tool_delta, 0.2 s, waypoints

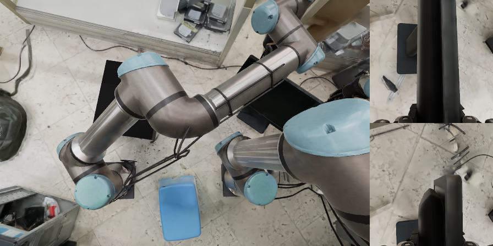R 595 725 151, -15 95 -26, -57 -30 -77, 44. L 344 734 326, 0 94 -35, -56 -29 -77, 46. Camera 1056, 3 99 13, 100 -3 0

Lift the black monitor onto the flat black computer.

R500500500500502500461 L499499503500500500460
